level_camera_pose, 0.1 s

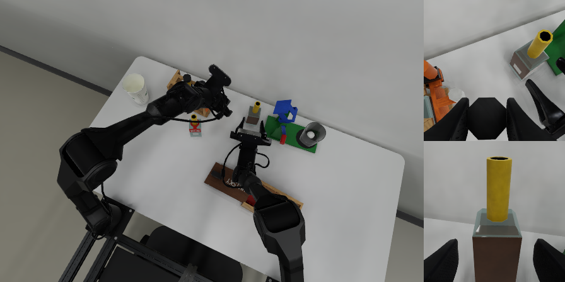R 152 794 361, 22 15 96, 98 -2 -22, 61. L 37 675 391, 47 78 42, 68 -1 -74, 27. Camera 869, 0 94 34, 100 0 0
R538698340522515596598498478061 L509669348547578542568499426027

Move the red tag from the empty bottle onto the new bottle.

R532696332520516597598498480062 L504669347545577545571500429000
